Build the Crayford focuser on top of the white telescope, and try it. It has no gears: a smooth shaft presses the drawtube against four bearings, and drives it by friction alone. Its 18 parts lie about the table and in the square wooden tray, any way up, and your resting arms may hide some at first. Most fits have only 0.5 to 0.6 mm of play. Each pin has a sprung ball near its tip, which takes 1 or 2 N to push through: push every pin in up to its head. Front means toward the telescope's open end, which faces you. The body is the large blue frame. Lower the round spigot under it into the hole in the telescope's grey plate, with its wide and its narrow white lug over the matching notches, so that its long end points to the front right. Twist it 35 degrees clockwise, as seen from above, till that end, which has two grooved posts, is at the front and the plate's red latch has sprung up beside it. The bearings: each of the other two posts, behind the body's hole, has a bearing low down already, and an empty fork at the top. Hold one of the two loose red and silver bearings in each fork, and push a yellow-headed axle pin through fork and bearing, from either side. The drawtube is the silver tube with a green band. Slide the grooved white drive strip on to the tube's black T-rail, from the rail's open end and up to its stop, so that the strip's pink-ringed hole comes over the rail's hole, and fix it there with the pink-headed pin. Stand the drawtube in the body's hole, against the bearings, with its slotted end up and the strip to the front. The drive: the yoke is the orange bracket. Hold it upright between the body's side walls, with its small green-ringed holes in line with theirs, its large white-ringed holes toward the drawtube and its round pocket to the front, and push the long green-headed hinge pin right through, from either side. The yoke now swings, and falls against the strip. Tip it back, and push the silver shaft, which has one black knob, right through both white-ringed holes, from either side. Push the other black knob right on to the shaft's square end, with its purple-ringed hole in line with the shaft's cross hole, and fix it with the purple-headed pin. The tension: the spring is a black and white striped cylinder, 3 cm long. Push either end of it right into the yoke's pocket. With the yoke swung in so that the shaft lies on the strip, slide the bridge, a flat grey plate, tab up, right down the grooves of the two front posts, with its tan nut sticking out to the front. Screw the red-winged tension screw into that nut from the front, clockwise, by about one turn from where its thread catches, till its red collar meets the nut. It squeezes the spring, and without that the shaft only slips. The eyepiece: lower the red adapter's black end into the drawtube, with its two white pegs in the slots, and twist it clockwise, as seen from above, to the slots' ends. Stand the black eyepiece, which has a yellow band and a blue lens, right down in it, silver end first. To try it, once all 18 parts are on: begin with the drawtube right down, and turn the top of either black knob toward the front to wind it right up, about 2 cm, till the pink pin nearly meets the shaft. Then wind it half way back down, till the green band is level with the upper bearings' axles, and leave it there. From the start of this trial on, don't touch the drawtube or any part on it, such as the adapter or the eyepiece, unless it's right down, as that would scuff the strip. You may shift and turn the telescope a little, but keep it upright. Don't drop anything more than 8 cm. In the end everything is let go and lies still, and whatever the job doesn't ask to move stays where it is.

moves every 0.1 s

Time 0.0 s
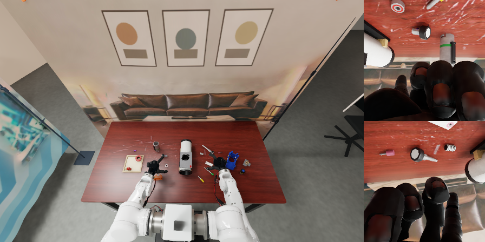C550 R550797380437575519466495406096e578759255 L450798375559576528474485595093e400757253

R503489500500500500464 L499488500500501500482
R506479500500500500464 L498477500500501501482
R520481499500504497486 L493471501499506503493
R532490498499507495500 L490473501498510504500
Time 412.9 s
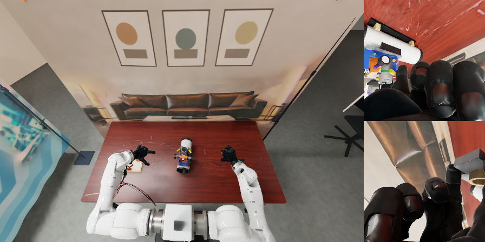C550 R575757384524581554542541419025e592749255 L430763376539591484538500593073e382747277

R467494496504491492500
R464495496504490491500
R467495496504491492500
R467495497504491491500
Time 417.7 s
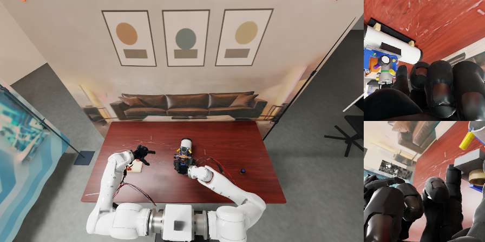C550 R493762377514536592599495487025e591745295 L430763376539591484538500593074e382747277

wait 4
R499502500
R499503500501500499500
R500504500
R500504500
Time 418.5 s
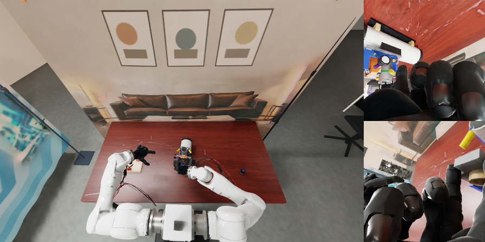C550 R492762377514534593599494487025e591745295 L430763376539591484538500593074e382747277

R500504501
R501505501e503494504
R501505500e504494504
R501505500
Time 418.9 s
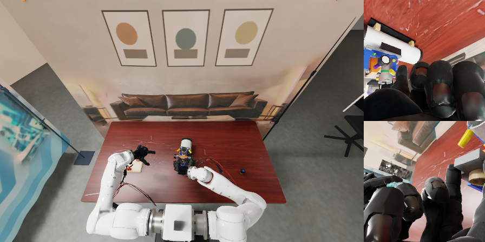C550 R492764377514534593599494487025e592744295 L430763376539591484538500593074e382747277

R501503501
R501503501
R501503501
R501503500
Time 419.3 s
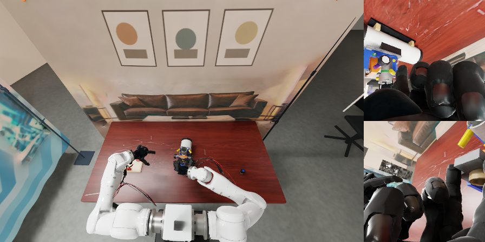C550 R492764377514534593599495487025e592744295 L430763376539591484538500593074e382747277

R501503500
R501502501
R501502501
R501502500
R501502500
R501502500
R501502500
R501502500
hold
R500504500
R500506500
R500508500
R499506500
R499505500
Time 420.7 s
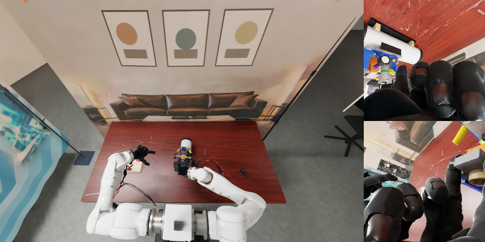C550 R493767377514535593599494487025e592744295 L430763376539591484538500593074e382747277

R499505500e503496503
R500505500502500500500e503495503
R500504500
R500504500
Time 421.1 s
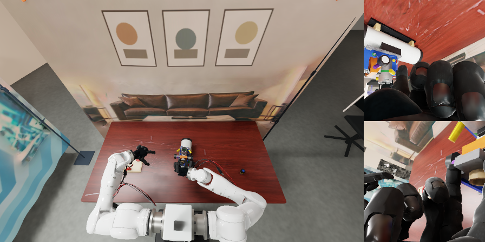C550 R493770377514534593599494487025e593743296 L430763376539591484538500593074e382747277

R500504500
R500503500
hold
hold
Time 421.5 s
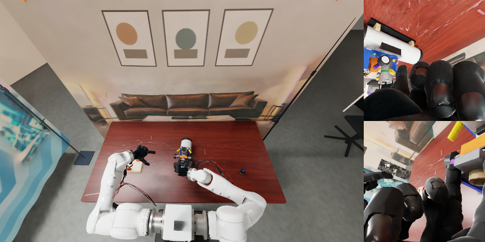C550 R492771377514533593599494487025e592743296 L430763376539591484538500593074e382747277

hold
R500501500500500500514
R500501500500500500512
hold
hold
